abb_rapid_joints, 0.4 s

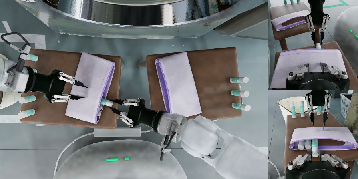R joints -20 39 -51 103 41 -11 -15, 384 31 265, 24 80 -55, 96 -28 0, 18. L joints 0 -39 53 -78 -30 -6 66, 424 113 287, -20 -68 -71, -96 29 0, 30. Camera 452 -2 956, -3 -6 -100, 0 -100 6
T_ROB_R: MoveAbsJ [-19.9,38.7,-50.8,103.3,40.6,-11.3,-15.0], vmax, fine, tool0;
T_ROB_R: g_MoveTo 18.4;
T_ROB_L: MoveAbsJ [0.2,-38.8,53.5,-77.7,-29.6,-6.1,66.3], vmax, fine, tool0;
T_ROB_L: g_MoveTo 30.4;

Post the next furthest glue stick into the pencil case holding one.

T_ROB_R: MoveAbsJ [-19.6,40.4,-50.9,102.7,40.4,-12.4,-14.4], vmax, fine, tool0;
T_ROB_R: g_MoveTo 0.0;
T_ROB_L: g_MoveTo 29.9;
